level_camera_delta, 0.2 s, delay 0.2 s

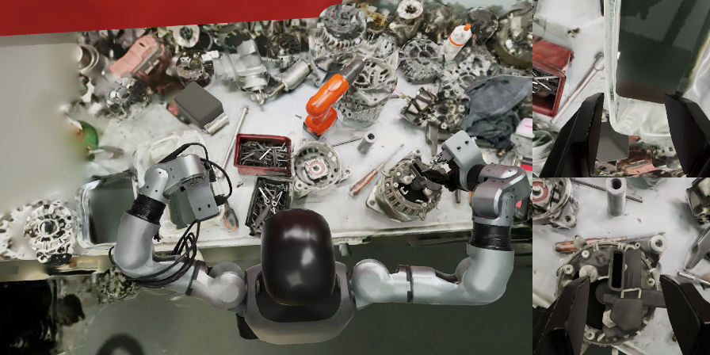R 372 743 257, -31 82 48, 84 0 55, 48. L -158 801 241, -5 99 16, -94 0 -33, 44. Camera 958, 0 95 30, 100 0 0

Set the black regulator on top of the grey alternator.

R494476500510500507501 L500500500500500500501
